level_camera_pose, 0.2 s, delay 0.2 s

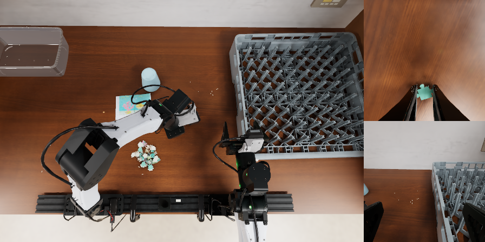R 195 709 214, -5 9 99, 100 2 5, 94. L -7 868 253, 23 97 10, 35 2 -94, 20. Camera 885, 1 95 30, 100 -1 0
R549677303495509599600502505094 L498717313523597510535502406020

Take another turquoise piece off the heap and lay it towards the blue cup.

L498712314526596513535503406036
